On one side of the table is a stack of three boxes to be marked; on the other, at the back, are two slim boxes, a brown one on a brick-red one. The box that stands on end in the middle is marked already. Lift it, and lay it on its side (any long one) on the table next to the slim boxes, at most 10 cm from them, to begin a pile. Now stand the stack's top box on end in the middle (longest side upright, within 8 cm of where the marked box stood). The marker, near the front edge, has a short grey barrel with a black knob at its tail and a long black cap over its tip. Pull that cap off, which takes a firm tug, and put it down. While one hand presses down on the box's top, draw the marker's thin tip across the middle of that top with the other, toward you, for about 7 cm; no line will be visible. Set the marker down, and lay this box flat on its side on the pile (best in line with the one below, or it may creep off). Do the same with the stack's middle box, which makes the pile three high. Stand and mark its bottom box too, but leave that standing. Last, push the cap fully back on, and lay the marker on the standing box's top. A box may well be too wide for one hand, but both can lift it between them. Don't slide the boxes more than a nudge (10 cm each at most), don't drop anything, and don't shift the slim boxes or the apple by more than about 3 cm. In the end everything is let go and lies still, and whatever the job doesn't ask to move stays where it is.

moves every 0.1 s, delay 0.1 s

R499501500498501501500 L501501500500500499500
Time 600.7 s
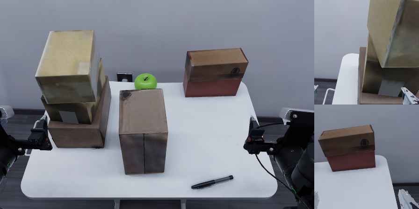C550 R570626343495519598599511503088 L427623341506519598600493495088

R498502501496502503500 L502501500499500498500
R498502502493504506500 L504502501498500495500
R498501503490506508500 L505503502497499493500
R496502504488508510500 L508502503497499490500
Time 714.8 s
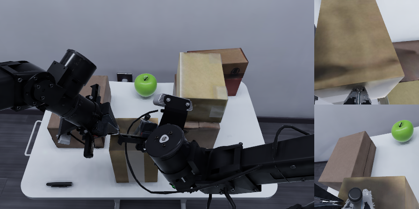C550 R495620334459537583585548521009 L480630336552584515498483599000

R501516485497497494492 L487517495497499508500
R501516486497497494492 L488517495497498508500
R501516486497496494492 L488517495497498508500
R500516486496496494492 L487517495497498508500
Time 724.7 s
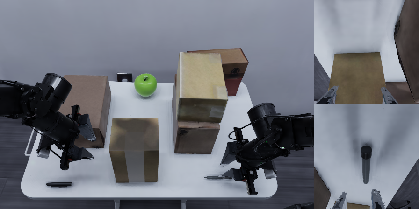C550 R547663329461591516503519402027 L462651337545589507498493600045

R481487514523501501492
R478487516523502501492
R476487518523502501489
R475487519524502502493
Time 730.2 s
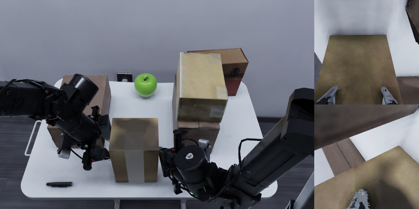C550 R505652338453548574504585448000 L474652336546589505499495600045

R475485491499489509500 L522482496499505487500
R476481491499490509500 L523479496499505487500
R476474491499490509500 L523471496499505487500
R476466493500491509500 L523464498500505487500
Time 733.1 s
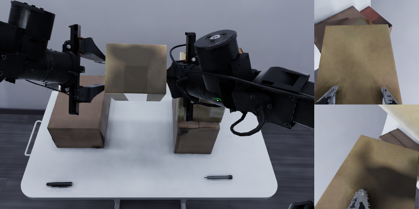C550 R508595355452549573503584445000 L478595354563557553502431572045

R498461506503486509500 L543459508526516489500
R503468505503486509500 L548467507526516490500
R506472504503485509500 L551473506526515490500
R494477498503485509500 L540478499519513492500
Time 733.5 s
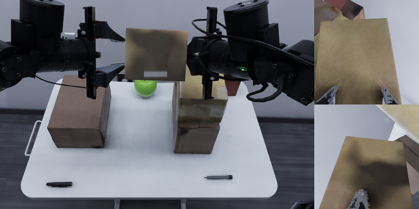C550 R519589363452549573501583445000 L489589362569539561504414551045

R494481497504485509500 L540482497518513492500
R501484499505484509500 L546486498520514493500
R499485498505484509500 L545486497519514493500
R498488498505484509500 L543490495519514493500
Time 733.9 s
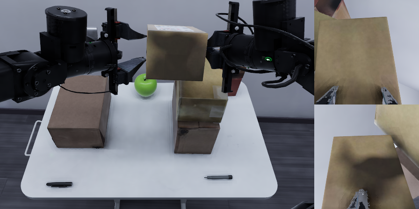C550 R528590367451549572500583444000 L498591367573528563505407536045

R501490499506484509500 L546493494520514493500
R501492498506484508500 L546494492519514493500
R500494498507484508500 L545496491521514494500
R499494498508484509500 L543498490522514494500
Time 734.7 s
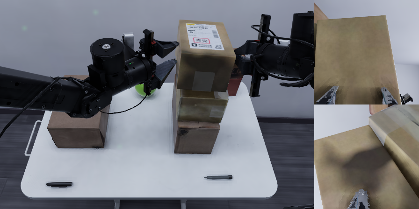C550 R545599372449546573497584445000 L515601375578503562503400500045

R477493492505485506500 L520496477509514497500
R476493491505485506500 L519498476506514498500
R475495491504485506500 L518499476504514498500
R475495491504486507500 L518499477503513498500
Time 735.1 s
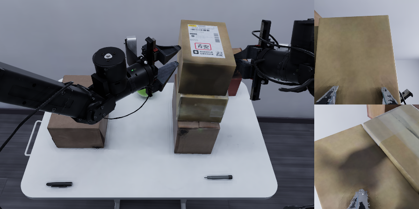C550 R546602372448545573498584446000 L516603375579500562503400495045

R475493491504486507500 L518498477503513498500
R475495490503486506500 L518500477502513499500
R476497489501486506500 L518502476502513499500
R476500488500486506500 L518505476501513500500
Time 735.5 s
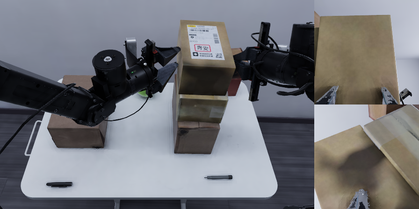C550 R546602373448543574498586448000 L516604375579497562502400493045

R476499488500486506500 L518504477500513500500
R476498488500487506500 L518503477500513501500
R476496488500487506500 L518503477500513501500
R476496488500487506500 L519504477500513501500
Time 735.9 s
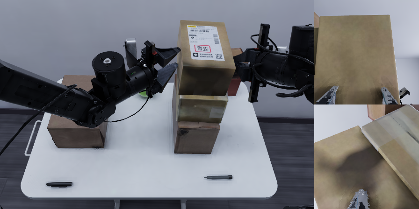C550 R546603373448543574497586448000 L516604375579497562502400492045

R476496488500487506500 L518504477500513501500
R476496488500487506500 L518503477499513501500
R476495488500487506500 L518503477499513501500
R476495488500486505500 L518504477499513501500
R482497492500490504500 L514503482499510500500
R489498495500494502500 L510503488499506500500
R496500498500498500500 L505502494499503500500
R504501502500502498500 L499502500499499500500
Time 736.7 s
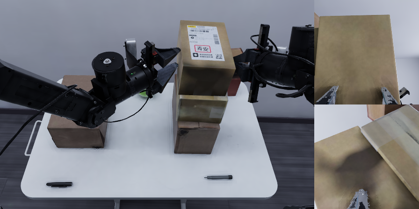C550 R546604372448543573497585448000 L516604375579497561502400492045

R511499502 L495502500
R517496502 L491499500
R518480500505502500500 L483496502500499499500
R516465498507501501500 L476494503500498499500
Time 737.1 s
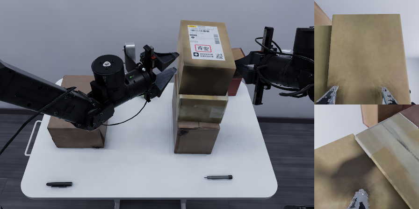C550 R551604372450546574497584446000 L513607374579500561504400495045

R513462497508501500500 L477494503
R502464495506503499500 L475496503499498499500
R491464492504505497500 L472498502498498499500
R488460491505506497500 L469498502498497499500
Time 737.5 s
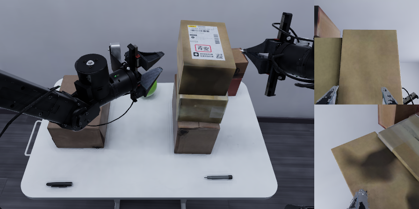C550 R551591370452541578496587451000 L503608375577502564504400499045

R495474495504505498500 L480497502
R487484496502506498500 L481497501499498499500
R475487494500507498500 L477499500498499499500
R469482492502508498500 L469500503498497500500
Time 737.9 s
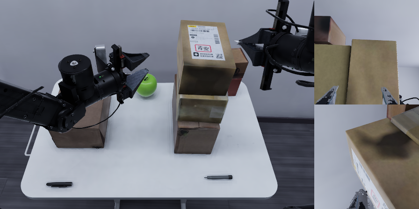C550 R544585366457542580497588452000 L494609375575505566504400503045

R483485497502507499500 L479498502
R484491497502507499500 L480498501499499499505
R475493495502506499500 L477500500499499499505
R467493493502505499500 L470501503498497500500
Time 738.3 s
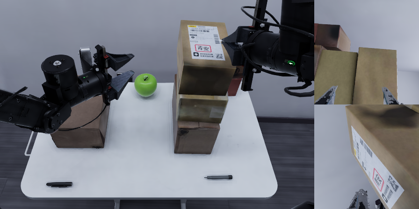C550 R533583362462543582498588452000 L484611376573508568505400507049

R481493497502505500500 L480498502
R482495497502505500500 L480499501500499499500
R474497495503505500500 L476501500499499499500
R467498492503504501500 L470500502499498500500
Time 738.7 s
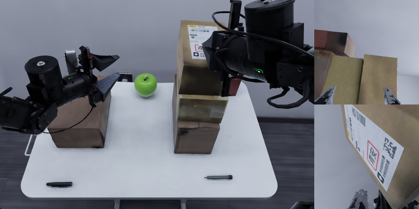C550 R520585358465545582500588452000 L473614376571511570505401511049

R480494497503505502500 L480497501
R480495498503505502500 L481500501500499500500
R474498496504504502500 L477502501499499501500
R467503494503503502500 L470502502499498501500
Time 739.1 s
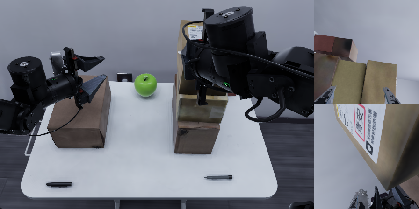C550 R510588355467545583501588453000 L464615377569514571504401515049

R479498498503503503500 L480500501
R480500499503504503500 L481501501500499501500
R475503498503504503500 L477502501500499501500
R468509496503503502500 L470504502499498501500
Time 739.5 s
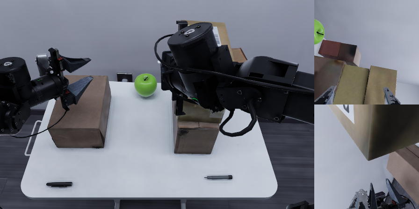C550 R500593352468545583501588453000 L454617377567516572504402518049

R480503499503503502500 L481502501
R482504502503503503500 L482502500500499501506
R479509504503504503500 L477503500500499501506
R472517503502503502500 L470506502499498502500
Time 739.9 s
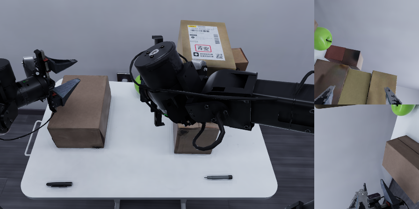C550 R491600351470546584502588453000 L445619377565518573504402521054

R482509503502503503500 L481504501
R486509507502503503500 L482504501500499501500
R485514511503504503500 L477504501500499501500
R481524512502504501500 L470506502499497501500
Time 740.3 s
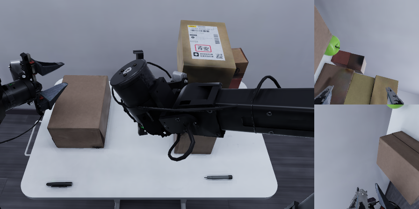C550 R485607352471546584502588452000 L438622377564521574504403524055

R488513509502504502500 L481503502
R491513511503504502500 L482505501500499501500
R492516516503504503500 L478507501500499501500
R491525519503504502500 L472510501499498501500
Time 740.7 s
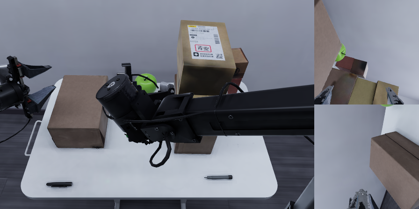C550 R480619356474546585502588452000 L427626376561523576503404527055

R494516513503503501500 L482506501
R496516514503502501500 L484508500500499501500
R497519517503502502500 L481512500499498501500
R498528519502502501500 L476516500498497501500
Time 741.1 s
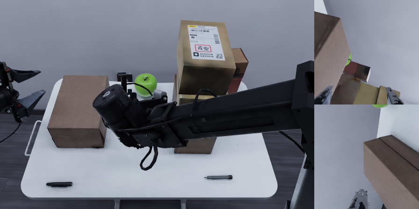C550 R478628360475546585501588453000 L421630376559525577501405530055

R498516514 L484510501
R497515514503499503500 L488513501499500501500
R497520516503498504500 L488518501499500501500
R499529519502497503500 L486524499497498501500
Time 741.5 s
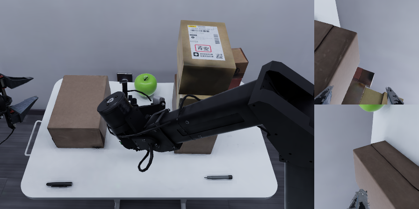C550 R478641365474546585502588452000 L414639375557529577500406535055

R499516514502498502500 L490515500
R497514514502495505500 L495516501500499502500
R495518515501493506500 L497521502499499502500
R497523516500492506500 L497524501498499502500
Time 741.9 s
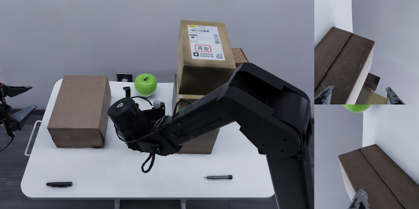C550 R478650369468547582502587451000 L413646375556532577499408539055

R497515513501494505500 L497518501
R495507510502493506500 L499515502500499502500
R496504508502493506500 L500513502500499502500
R497503508501494505500 L500512502
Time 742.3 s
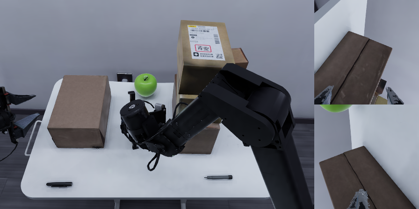C550 R478657373459547578502586449000 L412654375555535576499409542055

R497502507501495504500 L501509502500499501500
R496500505502496504500 L500507502
R497498505502497504500 L500505502500499501500
R498498505502497504500 L500505501
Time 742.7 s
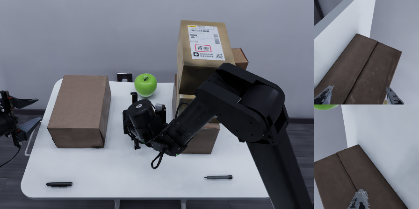C550 R477660374453547575502585448000 L413657374554536576499410544055

R499499506502496504500 L501506501
R498500506502496504500 L501507501500499501500
R498497505502497503500 L500503502
R498494503502499502500 L499500502
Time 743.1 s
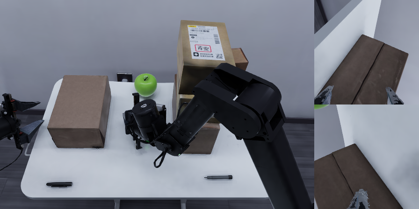C550 R477662375448547572502585447000 L414660374554537576498411545055

R498493503503500502500 L499499502
R498493503503501502500 L499499502
R499493504503501501500 L499499502
R499493503 L499499502
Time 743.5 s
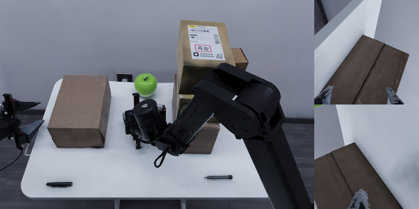C550 R477662374448546572502585447000 L414660374554537576499410544055

R499493503
R499494503
R500494504
R500493504
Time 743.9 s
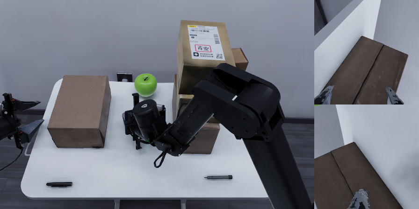C550 R477662374448546572502585447000 L413660375553537576499410544055

R500494504
R500494504
R500493504
R500493504
R500494504
R500494504
R500493504
R500494504
R500494504
R500493504
R500493504
R500493504
R500494504
R500494504
R499494504
R499494503
R500494503
R500494503
R500495503
R494495503 L506500500
R487494503 L512500499
R476496502 L523499498
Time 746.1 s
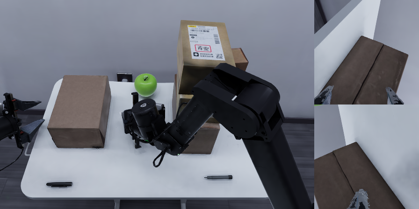C550 R475661375448545572502586448000 L416660375554537576499410544055

R470498501 L529499499
R473499501500500501500 L527497500
R479498501 L520496501
R485497499500498502500 L514496498501502498500
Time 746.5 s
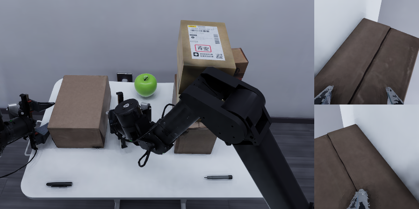C550 R464661375447545572503586448000 L426660374554537575500411545055

R486495495500496504500 L512495496501505497500
R482492491499492505500 L516494492501509495500
R478491487499490507500 L521492489501511493500
R475490485499488507500 L524492488501513493500
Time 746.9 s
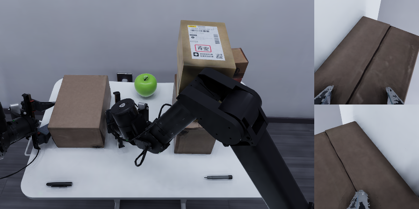C550 R464661375447545572502585448000 L426660374554537576499410544055

R473488483499487508500 L526491486501514492500
R473485484499488508500 L526487487501514492500
R473481484499488508500 L526484487502515492500
R474473484500488508500 L526476487502515492500
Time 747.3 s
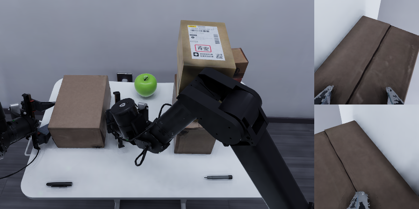C550 R464660375447545571502585448000 L426658374554538575500410545055

R473465484500488508500 L526470487502515492500
R473466484500488508500 L526471487502514492500
R473472483500488508500 L526477486501514491500
R473479483500488508500 L526485486500514491500
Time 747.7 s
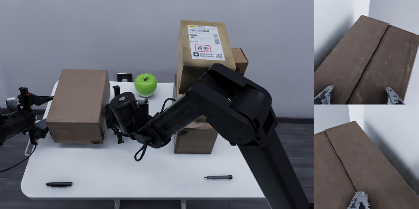C550 R464655375447545572502585448000 L427652374554537576501410543055

R473482483500488508500 L526488487501514491500
R473483483500488508500 L525490487501514491500
R473483483500488508500 L525489487501514492500
R473483484500488508500 L525489487501514492500
